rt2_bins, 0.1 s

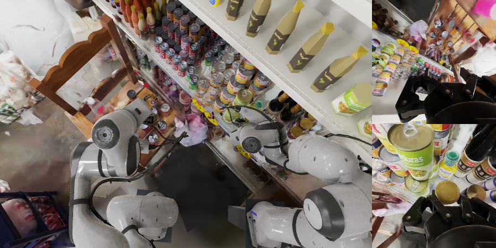R 455 -164 239, 55 -18 -82, -31 -95 0, 58. L 355 333 525, 48 0 -88, 3 100 2, 89. Camera 72 133 1335, 30 2 -95, 8 -100 0

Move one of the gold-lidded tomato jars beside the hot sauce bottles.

0 128 128 128 128 128 128 205 128 128 128 128 128 128 0
